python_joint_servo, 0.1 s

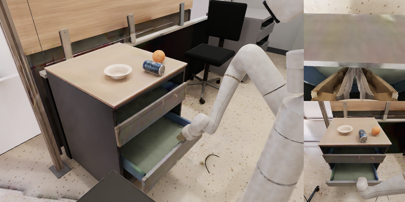R joints -13 49 55 120 -113 55 -59, 521 -102 385, 59 -3 -81, 4 100 -1, 0. Camera 66 770 1313, 51 -66 -56, -79 -61 0
arm.servo_j([-0.225, 0.860, 0.951, 2.090, -1.975, 0.964, -1.032])
arm.gripper.move(0.000)

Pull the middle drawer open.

arm.servo_j([-0.271, 0.856, 1.027, 2.204, -1.985, 1.025, -0.978])
